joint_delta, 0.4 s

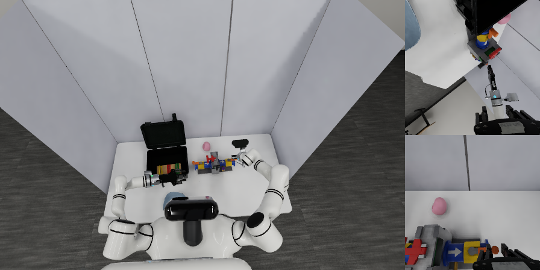R joints 50 82 -148 -56 64 35 38, 524 -273 144, 50 4 -87, 7 -100 0, 25. L joints -21 -106 84 59 75 82 -222, 349 68 270, 21 -94 -25, 82 3 58, 43. Camera -125 -44 1376, 56 -1 -83, -4 -100 -2

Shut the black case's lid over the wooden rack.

R505453508433495532529501 L500500500500500500500501
